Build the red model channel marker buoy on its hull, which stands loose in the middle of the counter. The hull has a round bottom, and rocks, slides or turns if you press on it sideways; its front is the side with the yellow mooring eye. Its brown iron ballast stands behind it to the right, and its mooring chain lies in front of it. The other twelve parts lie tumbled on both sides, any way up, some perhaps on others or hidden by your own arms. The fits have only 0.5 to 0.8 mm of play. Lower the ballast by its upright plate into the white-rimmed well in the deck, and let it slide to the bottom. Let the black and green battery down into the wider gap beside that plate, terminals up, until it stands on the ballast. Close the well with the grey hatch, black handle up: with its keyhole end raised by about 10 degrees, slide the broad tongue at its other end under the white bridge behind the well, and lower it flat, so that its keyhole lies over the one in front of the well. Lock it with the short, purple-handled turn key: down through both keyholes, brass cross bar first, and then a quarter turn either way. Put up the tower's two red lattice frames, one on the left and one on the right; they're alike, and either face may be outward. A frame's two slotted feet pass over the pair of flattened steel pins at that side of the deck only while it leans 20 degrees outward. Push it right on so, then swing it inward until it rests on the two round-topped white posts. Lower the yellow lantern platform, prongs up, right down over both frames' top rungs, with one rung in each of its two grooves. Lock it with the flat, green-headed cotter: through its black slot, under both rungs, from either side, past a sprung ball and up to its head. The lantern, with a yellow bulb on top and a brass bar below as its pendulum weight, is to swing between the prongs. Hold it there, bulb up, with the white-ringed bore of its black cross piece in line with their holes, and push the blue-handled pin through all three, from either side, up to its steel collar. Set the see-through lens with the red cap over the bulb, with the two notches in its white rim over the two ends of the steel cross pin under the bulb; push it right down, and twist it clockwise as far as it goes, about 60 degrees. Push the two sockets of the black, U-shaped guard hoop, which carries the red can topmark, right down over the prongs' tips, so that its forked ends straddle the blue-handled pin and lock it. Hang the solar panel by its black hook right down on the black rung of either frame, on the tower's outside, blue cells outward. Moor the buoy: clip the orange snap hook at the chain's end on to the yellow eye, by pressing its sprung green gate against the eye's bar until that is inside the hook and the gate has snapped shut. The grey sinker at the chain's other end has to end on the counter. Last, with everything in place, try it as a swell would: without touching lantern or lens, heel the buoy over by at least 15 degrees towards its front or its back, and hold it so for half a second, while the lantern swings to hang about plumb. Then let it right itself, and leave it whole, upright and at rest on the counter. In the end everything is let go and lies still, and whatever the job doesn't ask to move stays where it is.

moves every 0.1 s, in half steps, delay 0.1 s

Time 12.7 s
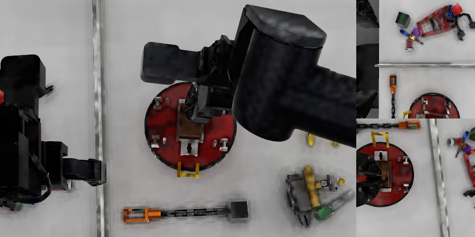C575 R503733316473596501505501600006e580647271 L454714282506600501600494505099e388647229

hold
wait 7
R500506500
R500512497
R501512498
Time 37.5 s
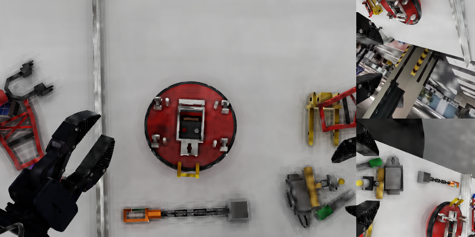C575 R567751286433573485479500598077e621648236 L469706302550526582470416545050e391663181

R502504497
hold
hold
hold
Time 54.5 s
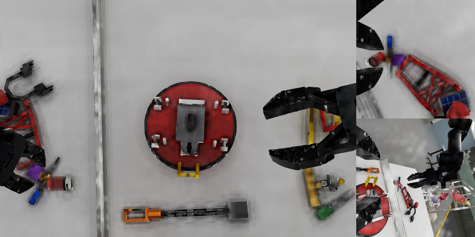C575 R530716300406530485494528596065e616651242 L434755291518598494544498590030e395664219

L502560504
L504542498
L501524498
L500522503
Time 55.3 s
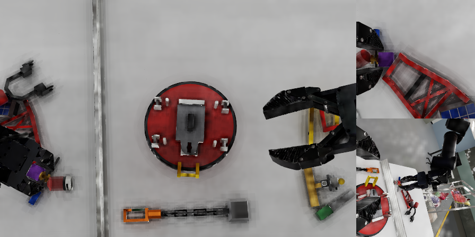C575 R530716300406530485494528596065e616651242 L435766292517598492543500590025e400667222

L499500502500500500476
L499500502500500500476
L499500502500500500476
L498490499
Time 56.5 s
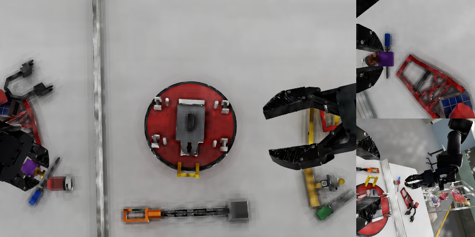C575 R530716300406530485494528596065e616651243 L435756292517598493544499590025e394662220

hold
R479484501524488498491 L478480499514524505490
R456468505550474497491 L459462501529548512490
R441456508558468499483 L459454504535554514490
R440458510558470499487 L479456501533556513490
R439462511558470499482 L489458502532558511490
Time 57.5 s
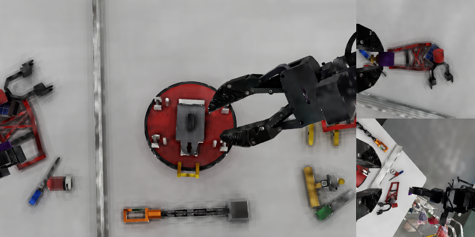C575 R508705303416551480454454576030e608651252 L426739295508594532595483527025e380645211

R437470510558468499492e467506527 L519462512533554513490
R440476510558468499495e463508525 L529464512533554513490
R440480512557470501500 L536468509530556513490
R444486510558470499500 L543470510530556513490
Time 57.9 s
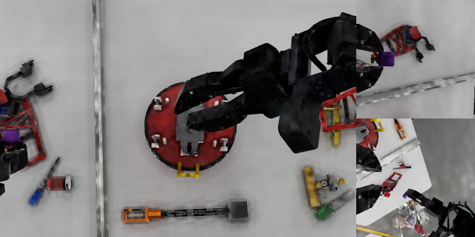C575 R496701305421560485439430538023e601651258 L431732299515585550598491484025e377639207

R446490509558470499500 L545470514533556513490
R450496507557470498500 L552474514532554511490
R451502505557468498500 L554480511530554513490
R455510506558468496500 L559480512532554511490
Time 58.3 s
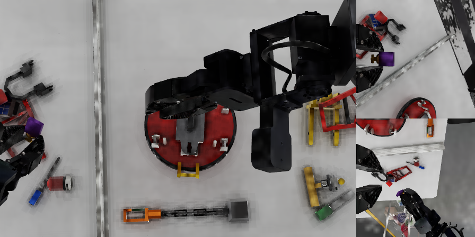C575 R486701307425566495434425491023e595650262 L441726303530574560583510446025e376638206

R459514504557470498500 L560482513532554511490
R464524501557468498500 L563486513532554511490e508526499
R467534497557468498500 L568488514532554511490e512534504
R482524491531480499500 L572494514532552511490
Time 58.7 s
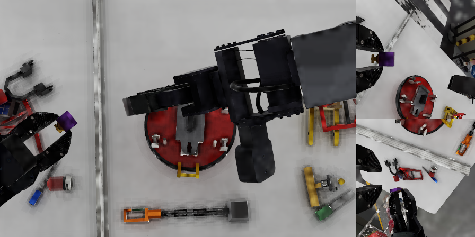C575 R479706310427567508440441447023e592651264 L454722305550562561554533422025e377641206

R491508488507494500500 L576498515532552511490
Re499508494 L546500509518530506490
L510500507503506502490
L498500503
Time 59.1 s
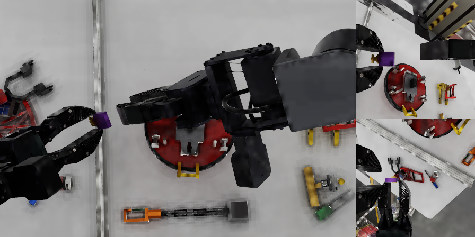C575 R477707308426567508441442444023e592652263 L463722307560557556533546418026e380646209

hold
hold
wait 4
R485518494
R471532488
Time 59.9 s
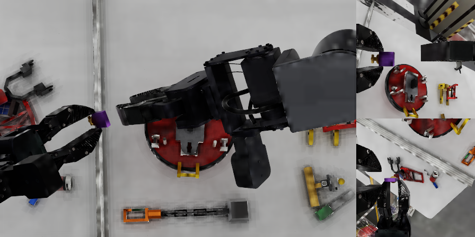C575 R477708308426567509441443443023e591653263 L464722307559557556533546418026e380646209

R468536483
R480524490498502499500
R485518496
R483516499
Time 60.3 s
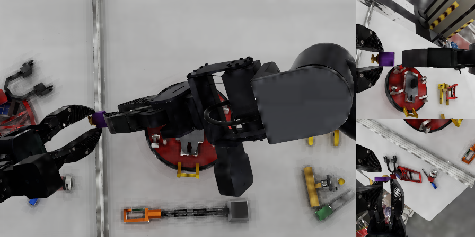C575 R472713306427567509440443444023e587656263 L464722307560557556533546418026e380646209

R483516499
R486514499
R490512500
R490512500
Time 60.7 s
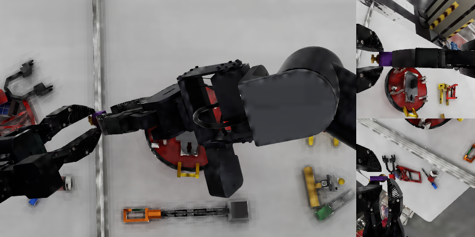C575 R469716306427567509440443444023e585657263 L464722307560557556533546418026e380646209

R489512502
R487512500
R493508500
R498504499
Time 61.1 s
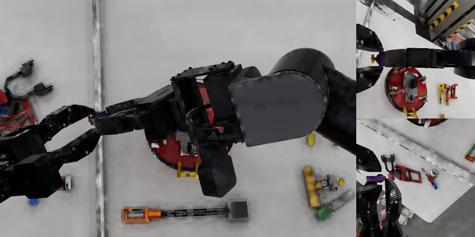C575 R467718307427567509440443444023e583658263 L464722307560557556533546418026e380646209

hold
R500502500500500500477
R500502500500500500477
R500500500500500500486
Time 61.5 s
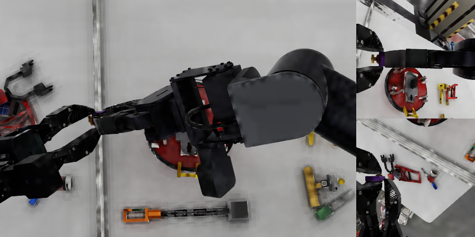C575 R467718307427567509440442444009e583658263 L464722307560557556533546418025e380646209

R500500500500500500492
R500500500500500500492
R500500500500500500492
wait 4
L500500500501500498514
L500500500500500500512
L500500500500500500510
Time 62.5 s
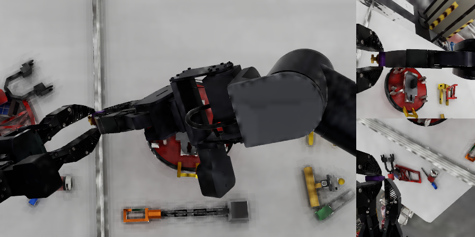C575 R467718307427567509440442444009e583658263 L464721307560557556533546418033e380646209

hold
hold
hold
hold
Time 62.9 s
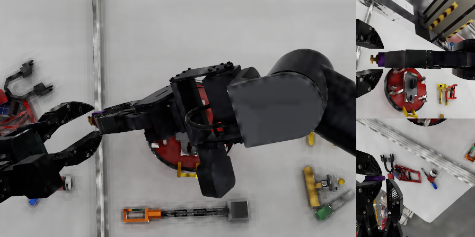C575 R467718307427567509440442444009e583658263 L464721307560557556533546418036e379646209

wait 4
L494496495
L488490489
L477480480
L472474474
R516494499493512482492 L481484483
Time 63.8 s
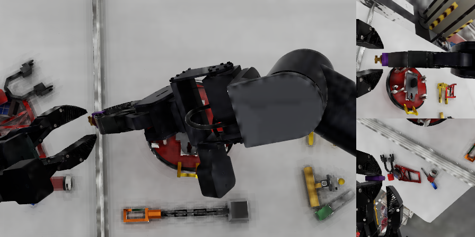C575 R467718307427567509440442444009e582658263 L460718304560557556533546418036e378643207

R530488497484526465492 L495496494
R543490493483528462492
R564508491483528462492
R586532490482530461492
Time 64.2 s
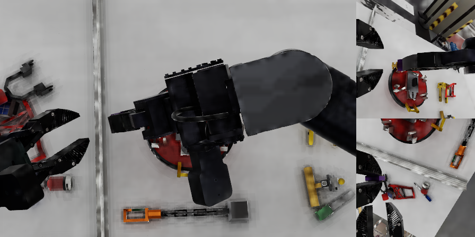C575 R478719306451587512416458465009e581658264 L459717303560557556533546418036e377640205

R592546487482532461492
R589560485480532460492
R582566484480530460492
R560568488480530460492
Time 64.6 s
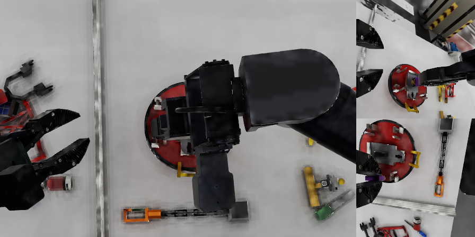C575 R497730304482598508402482491009e581660263 L459717303560557556533546418036e377640205

R540566487480530460492
R514538491490518477492
R502514497498506493492
hold
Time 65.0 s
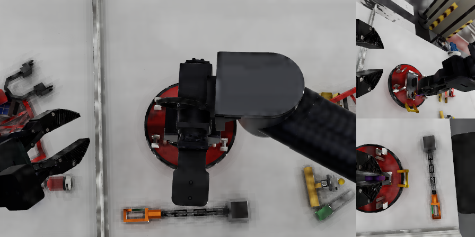C575 R502738303500600501400500505009e574661263 L459717303560557556533546418036e377640205

hold
hold
R500506497489500502492
R498512496476500502492
R499510502482500501492
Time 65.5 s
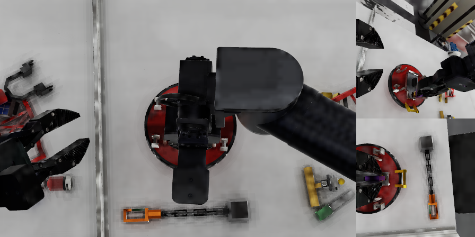C575 R502740301499600492400500505009e573661264 L459717303560557556533546418036e377640205

R499508504492500501492
R499508502
R500510500
R500512500
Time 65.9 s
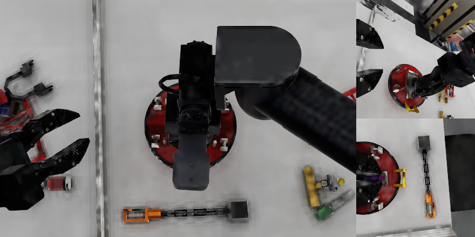C575 R502741302498599489400499505009e569659266 L459717303560557556533546418036e377640205

R500514497e501492506
R500514497e501492506
R500516497
R500514497
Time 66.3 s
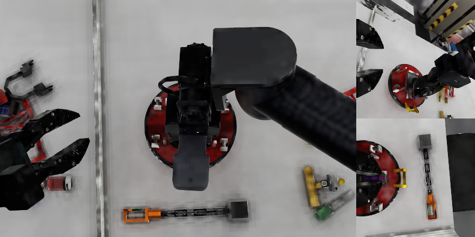C575 R502743302499599489400499505009e569659266 L459717303560557556533546418036e377640205

R500500500
hold
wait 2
R500498497
R501492496
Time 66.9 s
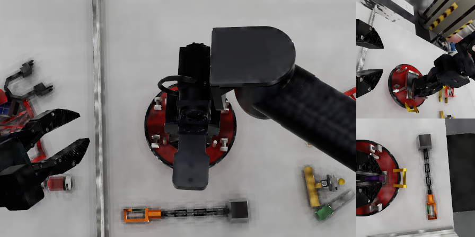C575 R502743302499599489400499505009e568658266 L459717303560557556533546418036e377640205

R501496496
R500502497
R500506497
R500508497
